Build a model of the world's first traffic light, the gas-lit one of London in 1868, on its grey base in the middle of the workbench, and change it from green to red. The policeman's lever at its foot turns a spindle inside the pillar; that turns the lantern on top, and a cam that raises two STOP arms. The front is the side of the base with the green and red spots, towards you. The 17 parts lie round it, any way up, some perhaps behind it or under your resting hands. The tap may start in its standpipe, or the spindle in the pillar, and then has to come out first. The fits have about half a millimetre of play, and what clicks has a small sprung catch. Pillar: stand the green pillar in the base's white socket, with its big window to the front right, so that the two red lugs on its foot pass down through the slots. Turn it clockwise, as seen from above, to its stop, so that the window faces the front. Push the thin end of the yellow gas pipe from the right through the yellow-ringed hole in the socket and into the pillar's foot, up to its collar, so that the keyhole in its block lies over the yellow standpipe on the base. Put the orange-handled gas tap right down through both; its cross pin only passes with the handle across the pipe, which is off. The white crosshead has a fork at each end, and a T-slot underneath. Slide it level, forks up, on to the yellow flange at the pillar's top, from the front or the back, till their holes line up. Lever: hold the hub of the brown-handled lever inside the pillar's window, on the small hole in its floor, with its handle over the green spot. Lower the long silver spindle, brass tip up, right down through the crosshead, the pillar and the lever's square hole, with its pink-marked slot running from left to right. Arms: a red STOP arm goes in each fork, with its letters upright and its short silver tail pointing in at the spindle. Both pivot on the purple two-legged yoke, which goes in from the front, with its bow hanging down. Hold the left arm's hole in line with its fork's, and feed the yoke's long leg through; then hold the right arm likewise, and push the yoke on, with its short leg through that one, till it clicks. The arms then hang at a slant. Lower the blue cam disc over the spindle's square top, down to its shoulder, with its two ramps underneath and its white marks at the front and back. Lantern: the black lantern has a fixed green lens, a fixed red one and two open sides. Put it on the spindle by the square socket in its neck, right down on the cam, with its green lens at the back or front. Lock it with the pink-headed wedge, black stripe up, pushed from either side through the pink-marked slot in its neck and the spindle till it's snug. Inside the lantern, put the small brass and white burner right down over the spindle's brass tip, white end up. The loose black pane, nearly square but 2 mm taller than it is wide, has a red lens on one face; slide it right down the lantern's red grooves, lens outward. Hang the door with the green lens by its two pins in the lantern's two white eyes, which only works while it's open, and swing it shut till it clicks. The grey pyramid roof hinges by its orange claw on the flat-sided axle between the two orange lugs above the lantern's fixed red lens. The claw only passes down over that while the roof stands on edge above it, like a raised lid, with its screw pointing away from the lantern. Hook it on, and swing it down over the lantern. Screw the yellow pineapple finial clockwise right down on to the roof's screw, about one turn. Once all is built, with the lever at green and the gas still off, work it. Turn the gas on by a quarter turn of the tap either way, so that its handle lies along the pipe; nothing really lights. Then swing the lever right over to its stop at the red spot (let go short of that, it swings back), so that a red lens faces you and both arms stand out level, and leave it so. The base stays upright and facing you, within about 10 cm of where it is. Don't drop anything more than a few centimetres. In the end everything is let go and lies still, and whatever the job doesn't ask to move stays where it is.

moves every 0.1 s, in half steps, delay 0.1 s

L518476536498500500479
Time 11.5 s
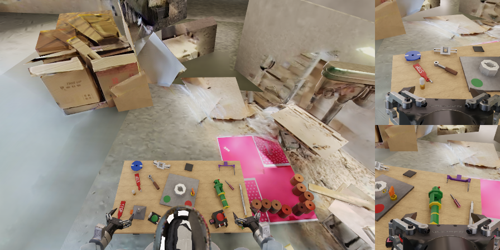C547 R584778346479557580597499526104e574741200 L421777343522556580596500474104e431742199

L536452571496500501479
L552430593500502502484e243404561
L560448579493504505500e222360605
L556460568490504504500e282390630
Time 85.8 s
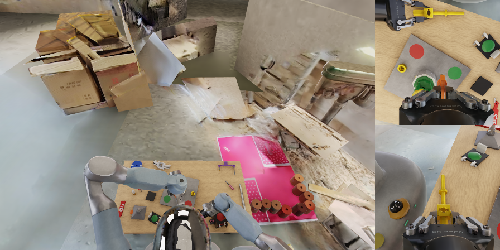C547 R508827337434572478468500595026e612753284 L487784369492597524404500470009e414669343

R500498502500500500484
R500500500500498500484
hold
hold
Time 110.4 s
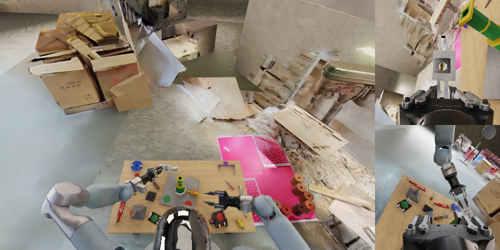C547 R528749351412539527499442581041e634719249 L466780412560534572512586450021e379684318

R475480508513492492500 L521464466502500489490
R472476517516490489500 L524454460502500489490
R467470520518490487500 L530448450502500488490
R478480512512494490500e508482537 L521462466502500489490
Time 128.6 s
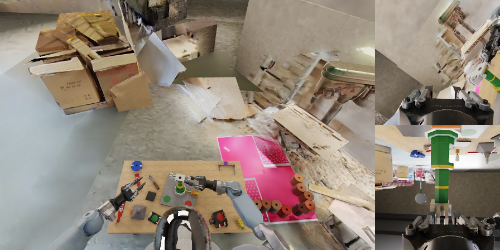C547 R503776388402501519481502402031e608754292 L446743372565508575540580456035e366698240

hold
R524502496 L509524507496502515508
R543500493 L518548513493504532508
R553500487 L529550513492508536506
R550502484 L529548513491508534500
R544502462 L527544514493506532500
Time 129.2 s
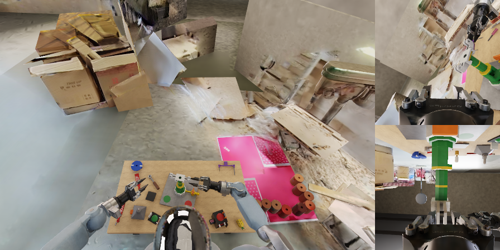C547 R511776387402502519481502402031e611751288 L449754374564526573522584451042e364696246

R539500445 L524538512493506530500
R530500446 L522528509495506521500
R528498447 L520528509495506521500
R533496442 L518538509494506525500
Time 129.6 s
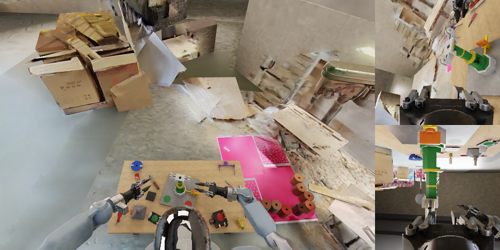C547 R519776377402502519481502402031e618747280 L452762377559542569503584446043e362692256

R530500448 L519530507496506523500
R514500473 L520536509494506525500
R501498492 L520548511491506532500
R500496500 L520552511490508536500
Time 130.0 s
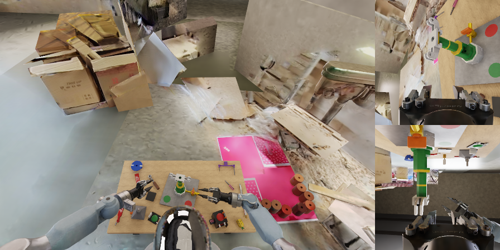C547 R523776369402502519481501402031e622743274 L454770380551556565486580442043e362688270

L520552509490508536500
L516550512489508534500
L512550514489508534500
L509550515492506536500
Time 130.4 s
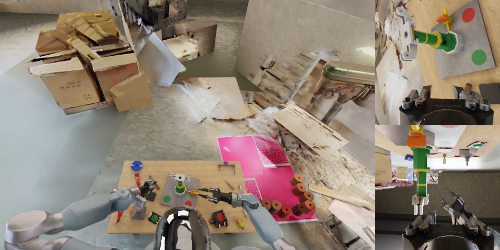C547 R523776369402502519481502402031e622743274 L456781382537573558463569438043e366680292

L509550515492506536500
L508550513489508534500
L505550515489506534500
Re493510495 L503550516492506536500
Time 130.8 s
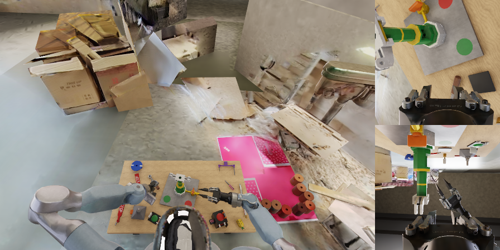C547 R523776369402501519481502402031e622743274 L457792385518584552444552436043e378675314

Re493510495 L505550515492508536500
L505550515490506536500
L503552516490506536500
L502548514491506532500
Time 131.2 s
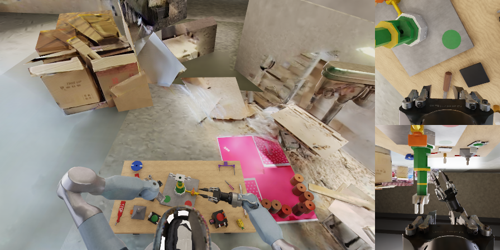C547 R523776370402501519481502402031e621744273 L457802388497589545430531435043e395674333

L500542510492504528500
L500532510496502523500
L501520506498502512500
L500518502498502511500
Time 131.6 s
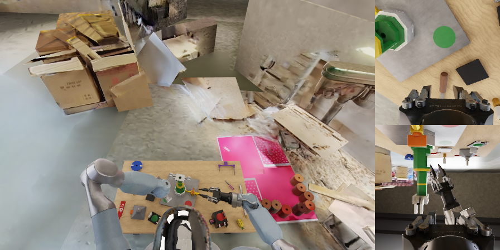C547 R523776369402501519481502402031e621744273 L457809390482589542424515437043e412675343

L498518502496502511500
L503518504496502511500
L498516502496500511500
L502514500497502509500
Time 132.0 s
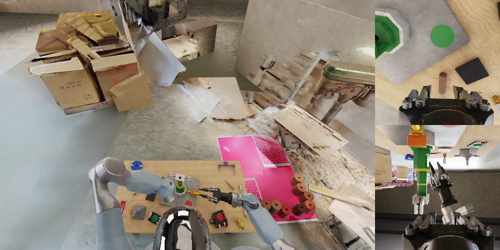C547 R523776369402501519481502402031e621744273 L457812391476588540423508437043e418676346

L502514500497502509500
L500514500497502509500
L502512502497502507500
L500508500e500514502
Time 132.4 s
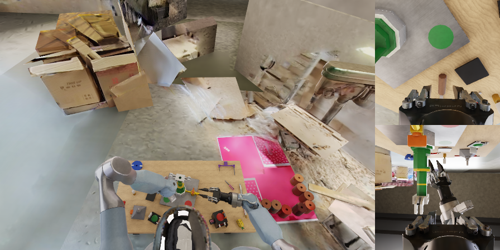C547 R523776369402501519481502402031e621744273 L457814392471587540422502438043e423678348

L502504498e494512499
L503504495
L504502497
L504502497
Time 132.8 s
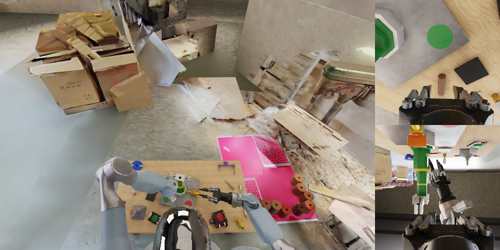C547 R523776369402501519481502402031e621744273 L457814392470587539422501438043e423679349

L504502497
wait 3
L493522509
L487538516
L486532512
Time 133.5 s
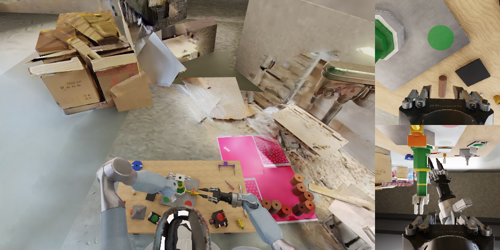C547 R523776369402501519481502402031e621744273 L457817393471587539421501438043e423681349

L488526512500500502500
L490526514
L491522510e489532498
L493518507e485530496
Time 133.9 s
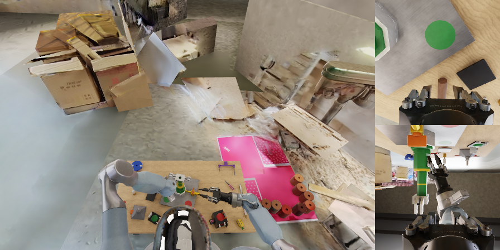C547 R523776369402501519481502402031e621744273 L454822395470587539421501438043e424686349

L495518505
L495514507
L497506505
L499506504
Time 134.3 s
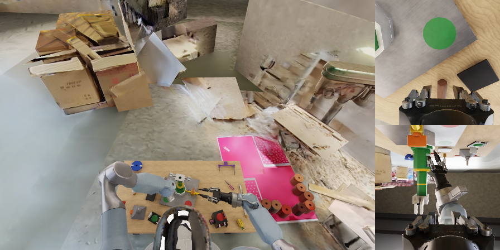C547 R523776369402501519481502402031e621744273 L453825396470587539422500438043e422690349

L497508505e489520496
L497510505e487524494
L496512503
L498508502
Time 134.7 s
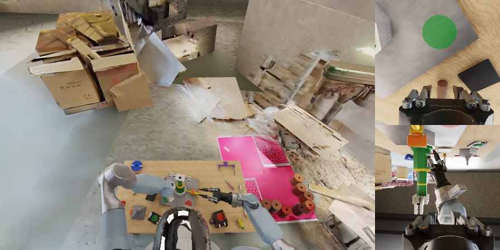C547 R523776369402501519481502402031e621744273 L453827397470587539421500438043e420692348

L498502502500500502464
L500500502500500500464
L500500502500500500475e496506499
L500500502500500500488
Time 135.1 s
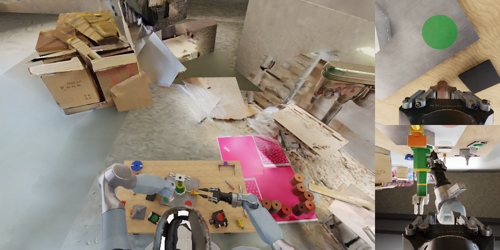C547 R523776369402501519481502402031e621744273 L453828397470587539421500438020e420693348

L500500500500500500488
L500500500500500500488
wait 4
L500476498
L500452498500504500490
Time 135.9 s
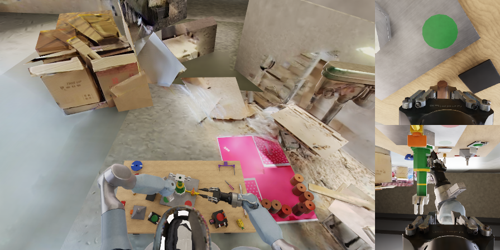C547 R523776369402501519481502402031e621744273 L452827397469587538422500438020e419693348

L508450487502518500490
L512462472502530500490
L511480454498536500490e465470484
L509484456498538500490e463476482
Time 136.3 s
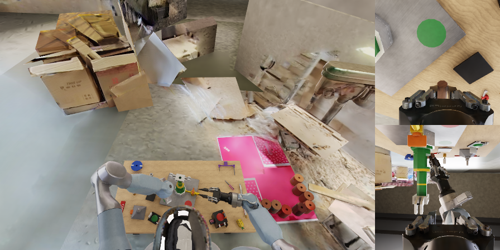C547 R523776369402501519481502402031e621744273 L454819394475587543413500450020e416686346

L510488452498536500490
L511486454500536500490
L511486456500538500490
L509488454500536500490
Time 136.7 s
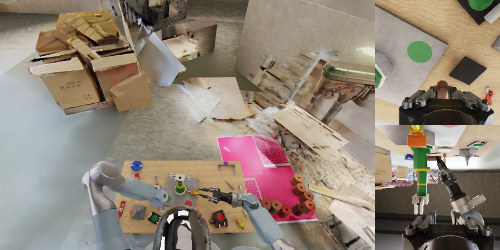C547 R523776369402501519481502402031e621744273 L457816386488587548403500476020e410680343

L509488456498536500490e468480479
L509488454498536500490e466480477
L509486458500534498490
L511488456500536500490
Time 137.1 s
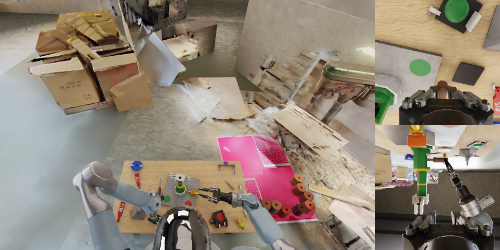C547 R523776369402501519481502402031e621744273 L459814378502587550400500503020e405676340

L508488460500536500490
L510488460498536500490
L511488466498536500490
L513488469500536500490
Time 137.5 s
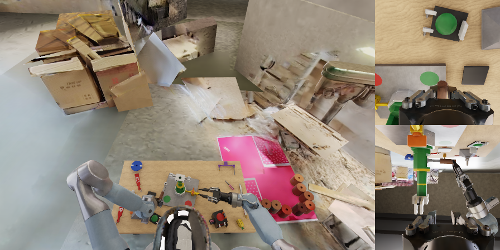C547 R523776369402501519481502402031e621744273 L462812370515587547405501530020e403669337

L512488472500534500490
L513488471500536500490e496476488
L516488477500536502490e501476492
L517490479500534502490
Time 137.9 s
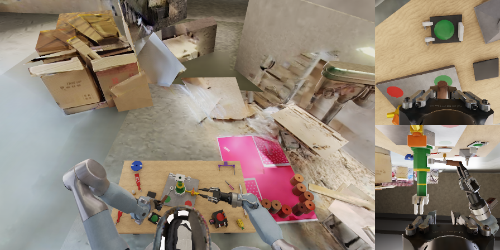C547 R523776369402501519481502402031e621744273 L466809364528587542416500554020e403664336

L519490483500534500490
L513492484500530500490
L507492493500522500490
L504498501500512500490
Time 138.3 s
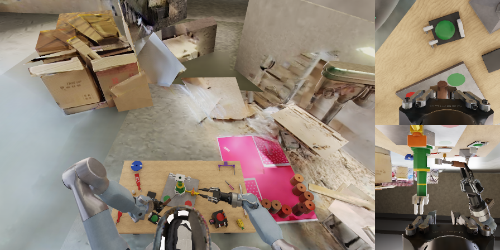C547 R523776369402501519481502402031e621744273 L470808360537586534431501572020e405660335

L502500512
L504502512500504502490
L506502511500506500490
L508502511
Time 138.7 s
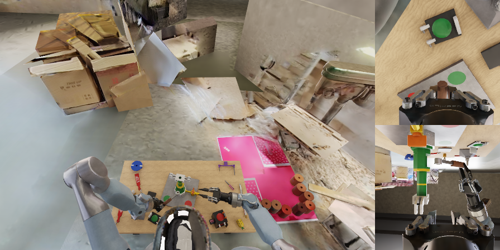C547 R523776369402501519481502402031e621744273 L471808362538587533434500575020e406659336

L506502511500504500490
L505502505
L503500504
hold
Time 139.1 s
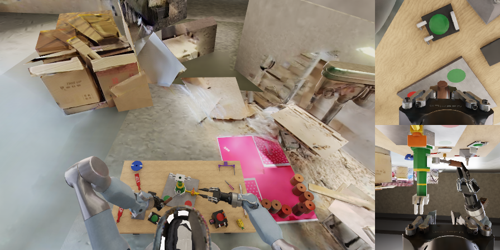C547 R523776369402501519481502402031e621744273 L471808364538587532436500577020e407659336

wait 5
L501500506
L502500510
L502502512
L501502508
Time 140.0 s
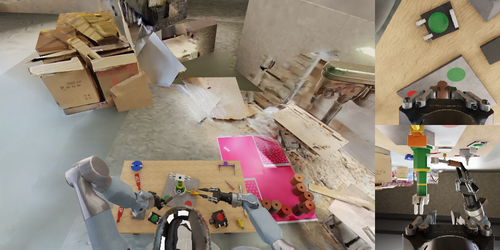C547 R523776369402501519481502402031e621744273 L472808365539586532436500577020e408659336

L501502508
L502502512
L502502514
L500502510
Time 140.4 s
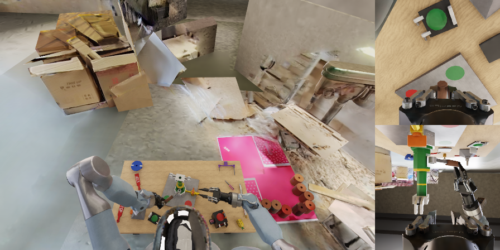C547 R523776369402501519481502402031e621744273 L472809367539587532436500577020e408660337

L499502508
L502502510502502500490
L502502512
L501500508
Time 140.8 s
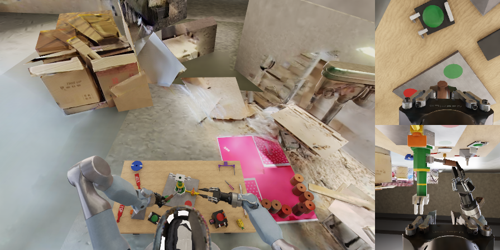C547 R523776369402501519481502402031e621744273 L473809369539586532437500577020e409660337

L502500510
L502502512
L500502514
L501502508
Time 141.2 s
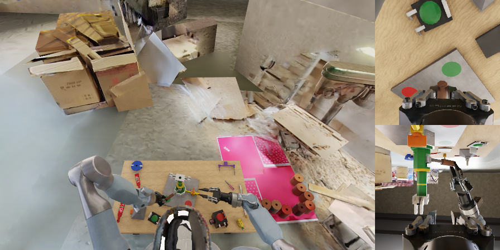C547 R523776369402501519481502402031e621744273 L473809371539586532437500578020e409660338

L502502510
L500504510
L500502510
L502502512
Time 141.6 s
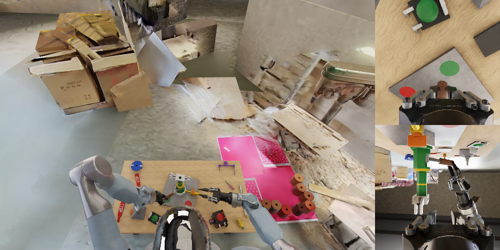C547 R523776369402501519481502402031e621744273 L473809372539586532437500578020e410661338

L502502512
L502502510
L501502506
hold
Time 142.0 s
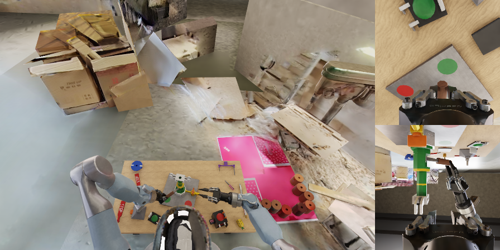C547 R523776369402501519481502402031e621744273 L473810374539586532437500578020e410661339

hold
hold
R520492499494508513496
R542482497488516524500
R554488495484520527500
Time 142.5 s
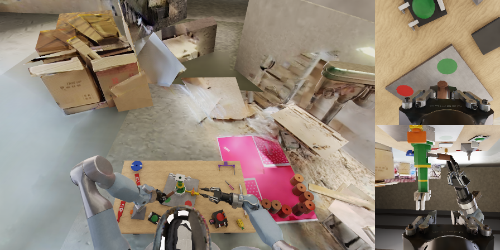C547 R526774370403495523477497403029e621744271 L474810374539586532437500578020e410662339

R554486497484520527500
R552486497484518527500
R552484495486518527500
R552484495486520527500e485510446
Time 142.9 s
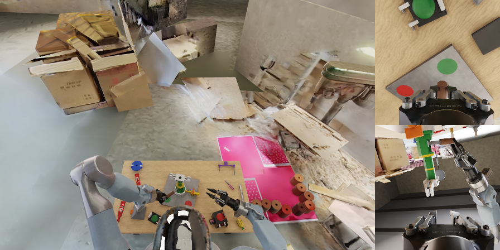C547 R537770369410479538466481408027e621744262 L474810374539586532437500578020e410662339

R552484495486520527500e483512444
R552480495487520529500
R552480495487520529500
R548482494484518527500
